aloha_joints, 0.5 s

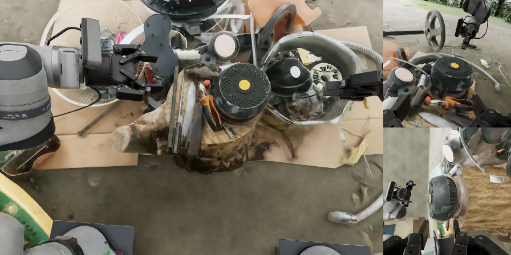R joints 13 43 -46 -121 75 71 -79, 459 -305 120, 4 96 -29, 5 -29 -95, 39. L joints -91 -53 97 -152 -41 156 116, 450 124 176, 19 -91 -38, -94 -27 19, 88. Camera 171 8 710, 27 5 -96, 7 -100 -3
[-1.588, -0.923, 1.694, -2.650, -0.723, 2.731, 2.020, 1.00, 0.224, 0.743, -0.802, -2.104, 1.310, 1.240, -1.378, 0.45]

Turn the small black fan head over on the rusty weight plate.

[-1.956, -1.465, 2.056, -2.367, -0.534, 2.719, 2.447, 1.00, 0.089, 1.002, -0.510, -1.889, 1.418, 1.086, -1.364, 0.45]
